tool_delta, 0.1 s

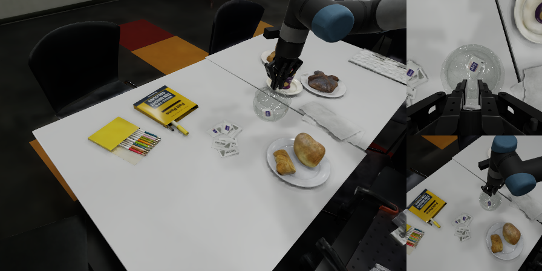R 277 471 726, 0 100 -1, 92 0 38, 16. Camera 608, 5 71 71, 100 -7 0

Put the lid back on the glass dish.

R500500512500500500490
